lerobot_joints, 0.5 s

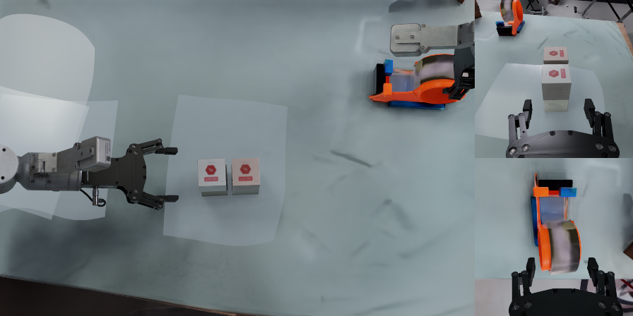R joints 77 43 -106 -54 19 11 54, 532 -364 117, 15 9 -98, 98 -12 14, 68. L joints -40 36 82 -47 -53 -36 -64, 388 92 89, -1 -96 -29, -100 1 0, 68. Camera 134 -2 1213, 24 -1 -97, -5 -100 0
{"right_j1.pos": 76.6, "right_j2.pos": 42.8, "right_j3.pos": -106.1, "right_j4.pos": -54.3, "right_j5.pos": 19.0, "right_j6.pos": 11.1, "right_j7.pos": 54.0, "right_grip.pos": 99, "left_j1.pos": -40.4, "left_j2.pos": 35.7, "left_j3.pos": 82.0, "left_j4.pos": -46.6, "left_j5.pos": -52.6, "left_j6.pos": -35.9, "left_j7.pos": -63.6, "left_grip.pos": 99}

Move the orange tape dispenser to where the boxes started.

{"right_j1.pos": 73.3, "right_j2.pos": 39.4, "right_j3.pos": -105.8, "right_j4.pos": -48.5, "right_j5.pos": 19.8, "right_j6.pos": 9.0, "right_j7.pos": 52.3, "right_grip.pos": 100, "left_j1.pos": -40.4, "left_j2.pos": 35.7, "left_j3.pos": 82.0, "left_j4.pos": -46.6, "left_j5.pos": -52.6, "left_j6.pos": -35.9, "left_j7.pos": -63.6, "left_grip.pos": 99}
